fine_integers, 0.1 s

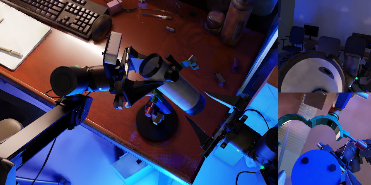R 312 -118 247, 64 77 2, -70 60 -39, 71. L 341 -21 345, -4 -97 24, -98 8 17, 56. Camera 2 -4 879, 48 4 -88, 2 -100 -3
31164,-11767,24738,-9308,12569,3763,7115,34123,-2064,34468,10676,-9333,11447,5574

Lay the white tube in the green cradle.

30364,-12689,24555,-9247,12614,3688,7246,34128,-2063,34475,10661,-9349,11469,1545
